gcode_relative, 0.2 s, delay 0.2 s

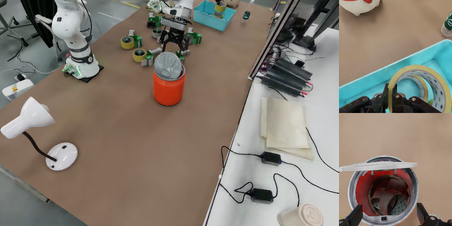R 529 -401 263, 1 -47 -88, -100 -3 0, 88. L 491 650 133, 25 43 -87, 87 -49 0, 9. Camera 850 -1141 863, -22 54 -81, 89 45 6

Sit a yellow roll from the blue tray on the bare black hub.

T1 G91 G1 X-0.2 Y7.4 Z5.6 A0.0 B0.0 C0.0 S88.2
T2 G91 G1 X1.4 Y0.4 Z10.8 A0.1 B-0.1 C0.0 S0.0
